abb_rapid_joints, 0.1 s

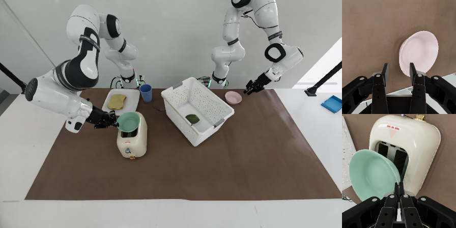R joints -1 22 -1 -82 25 93 -24, 628 -306 196, -17 43 -88, 28 -84 -47, 3. L joints -2 -34 35 -156 -5 115 29, 289 519 82, 3 -45 -89, 5 -89 45, 41. Camera 992 -38 790, -59 1 -81, 1 100 1
T_ROB_R: MoveAbsJ [-1.4,22.3,-1.2,-82.3,25.3,92.9,-24.3], vmax, fine, tool0;
T_ROB_R: g_MoveTo 3.3;
T_ROB_L: MoveAbsJ [-1.9,-34.1,35.4,-156.2,-5.4,115.4,29.4], vmax, fine, tool0;
T_ROB_L: g_MoveTo 40.5;

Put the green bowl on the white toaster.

T_ROB_R: MoveAbsJ [-1.8,22.3,-1.1,-83.1,26.2,93.9,-25.3], vmax, fine, tool0;
T_ROB_R: g_MoveTo 20.1;
T_ROB_L: g_MoveTo 40.4;
